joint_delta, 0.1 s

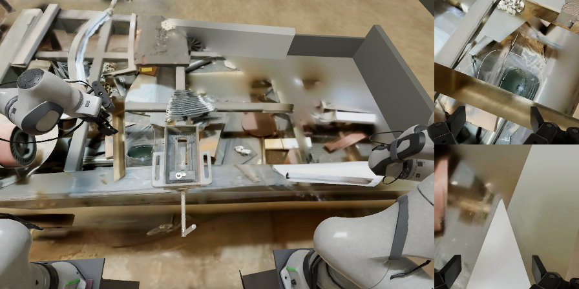R joints -39 30 -12 -130 -29 178 51, 392 -852 279, 11 -32 -94, -94 -33 0, 88. L joints 65 41 -64 -134 54 159 22, 558 308 353, 24 -29 -93, -87 -50 -7, 83. Camera -16 -14 1152, 51 -11 -85, -6 -99 9

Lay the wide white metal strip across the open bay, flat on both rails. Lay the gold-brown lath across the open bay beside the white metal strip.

L520602459554464392695499
